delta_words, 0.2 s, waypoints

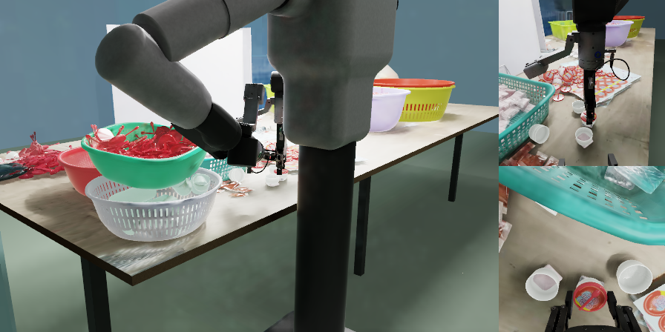R 95 347 1285, 0 100 0, 25 0 97, 44. L 34 270 1104, 22 34 91, 97 0 -23, 57. Camera 384, 0 26 97, 100 0 0

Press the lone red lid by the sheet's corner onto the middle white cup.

R down 2 cw 1 open 8 L down 1 tipaway 0 open 1
